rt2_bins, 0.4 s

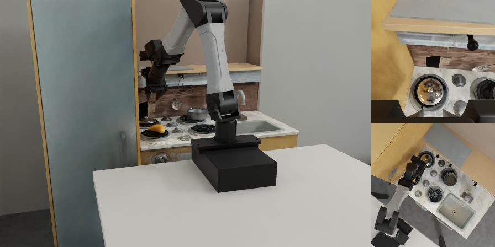R 447 136 124, 79 9 -61, 11 -99 0, 33. Camera -961 382 426, 93 -25 -27, -26 -97 0

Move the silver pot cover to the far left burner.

0 128 128 128 128 128 128 142
